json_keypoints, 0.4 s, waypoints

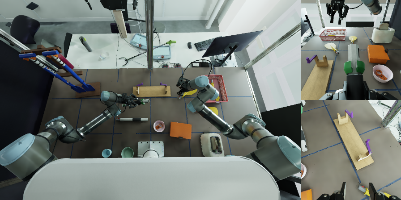R 559 -264 308, 19 26 -94, 90 -44 6, 51. L 470 101 257, -2 -82 -57, -100 2 0, 37. Camera 152 -4 1276, 32 0 -95, -2 -100 -1
{"right": {"points": [536.0, -296.0, 420.9, 527.4, -248.6, 305.4, 591.1, -279.9, 309.7]}, "left": {"points": [472.1, 200.4, 325.2, 441.8, 101.9, 257.4, 498.6, 101.0, 257.1]}}

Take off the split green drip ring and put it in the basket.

{"right": {"points": [488.3, -121.9, 463.9, 457.0, -89.7, 347.1, 527.9, -96.3, 348.0]}, "left": {"points": [471.7, 200.6, 324.6, 459.4, 101.8, 256.8, 479.4, 101.4, 256.7]}}
